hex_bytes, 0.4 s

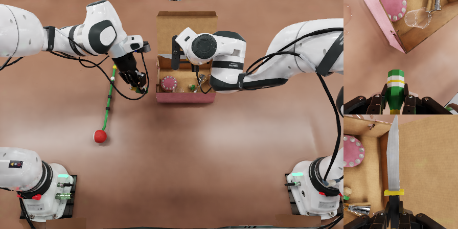R 83 861 609, -2 86 52, 3 -52 86, 17. L -140 870 456, 29 86 -41, 76 -47 -44, 29. Camera 1020, -1 93 37, 100 1 0

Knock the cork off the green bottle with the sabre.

8037FE7FC80A8007F3FFF7BA56A9428E84EC259FF0
